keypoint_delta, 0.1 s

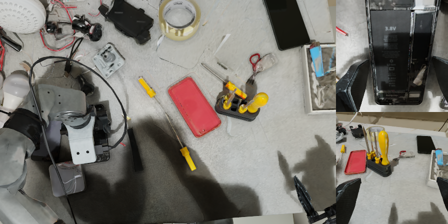R 285 676 7, -36 27 89, 93 2 37, 82. L -178 815 100, 2 99 -16, -99 0 -14, 67. Camera 832, 0 98 18, 100 0 0

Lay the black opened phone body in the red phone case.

R500500500 L505484501512501501491500498
